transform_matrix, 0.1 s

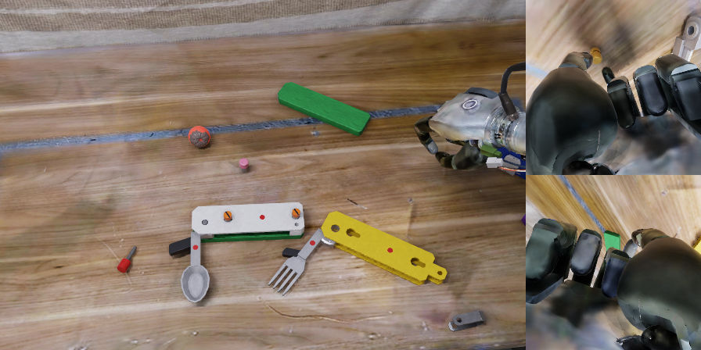R 538 -311 142, 20 6 -98, -94 -28 -21, 0, tips -3 -155 237, -5 -159 236, 5 -144 145, 30 -140 147, 46 -147 132. L 435 542 28, 0 -1 -100, 100 -3 0, 21, tips -45 149 232, -43 179 230, -22 150 141, 1 149 140, 15 160 128. Camera 29 42 881, 57 -9 -82, -15 -99 0
right matrix: 0.287 -0.936 0.203 0.538 -0.958 -0.281 0.058 -0.311 0.002 -0.212 -0.977 0.142; gripper: 0.000; thumb: -0.003 -0.155 0.237; index: -0.005 -0.159 0.236; middle: 0.005 -0.144 0.145; ring: 0.030 -0.140 0.147; little: 0.046 -0.147 0.132
left matrix: 0.031 1.000 0.005 0.435 0.999 -0.031 -0.011 0.542 -0.010 0.005 -1.000 0.028; gripper: 0.021; thumb: -0.045 0.149 0.232; index: -0.043 0.179 0.230; middle: -0.022 0.150 0.141; ring: 0.001 0.149 0.140; little: 0.015 0.160 0.128

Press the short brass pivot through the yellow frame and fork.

right matrix: 0.287 -0.936 0.204 0.538 -0.958 -0.280 0.059 -0.311 0.002 -0.212 -0.977 0.142
left matrix: 0.030 1.000 -0.002 0.433 1.000 -0.030 -0.006 0.543 -0.006 -0.002 -1.000 0.016; gripper: 0.022; index: -0.043 0.178 0.230
